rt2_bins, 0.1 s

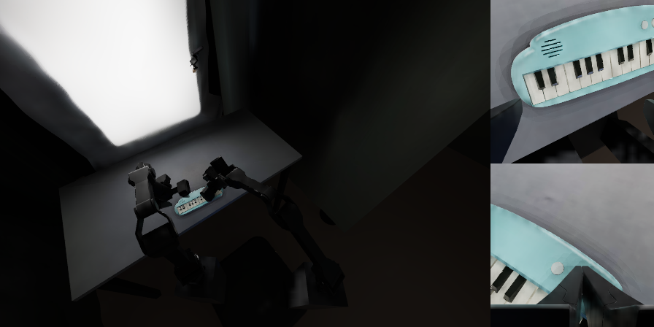R 381 255 43, 20 65 -73, 90 -41 -13, 0. L 268 359 105, 21 -28 -94, 33 -88 34, 86. Camera -112 38 863, 62 4 -78, 5 -100 -1

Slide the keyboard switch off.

0 128 129 129 128 128 128 255 128 128 128 121 138 159 0
